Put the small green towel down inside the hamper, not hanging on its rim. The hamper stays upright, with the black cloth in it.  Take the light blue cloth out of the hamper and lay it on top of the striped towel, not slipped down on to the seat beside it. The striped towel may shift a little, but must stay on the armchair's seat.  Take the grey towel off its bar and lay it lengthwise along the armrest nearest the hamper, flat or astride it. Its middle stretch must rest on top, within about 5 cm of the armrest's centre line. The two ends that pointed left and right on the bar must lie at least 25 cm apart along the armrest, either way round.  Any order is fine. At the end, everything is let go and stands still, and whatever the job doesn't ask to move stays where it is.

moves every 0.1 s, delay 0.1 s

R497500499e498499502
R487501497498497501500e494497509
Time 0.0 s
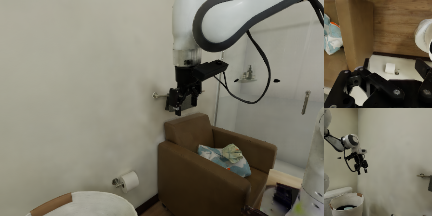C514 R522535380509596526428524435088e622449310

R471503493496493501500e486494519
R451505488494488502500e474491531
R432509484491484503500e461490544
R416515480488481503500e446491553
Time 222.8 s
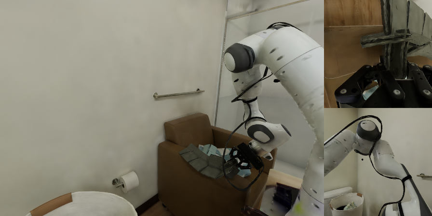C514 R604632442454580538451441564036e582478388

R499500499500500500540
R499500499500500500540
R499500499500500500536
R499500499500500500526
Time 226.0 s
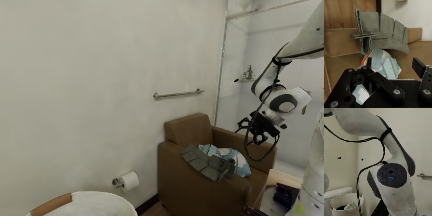C514 R608587435453580537450441563079e623447341

R507494503
R507495503
R505495503
R503497502
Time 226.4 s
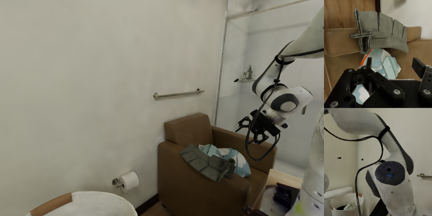C514 R610586436454580538451441564079e625447339

R501498501
hold
hold
hold
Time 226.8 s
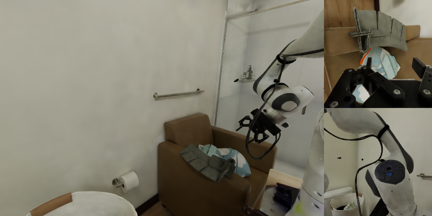C514 R610585436454580539451441564079e626447338

hold
hold
hold
hold
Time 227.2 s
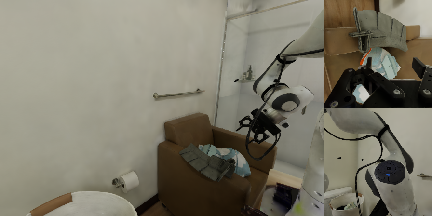C514 R610585436454580539451441564079e626447338

hold
hold
hold
hold
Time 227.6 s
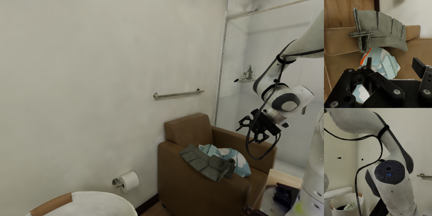C514 R610585436454580539451441564079e626447338

hold
hold
hold
hold
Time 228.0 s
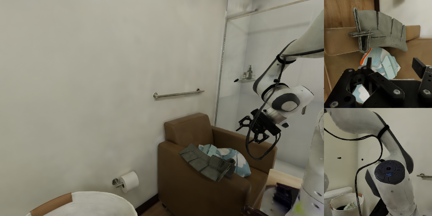C514 R610585436454580539451441564079e626447338

done
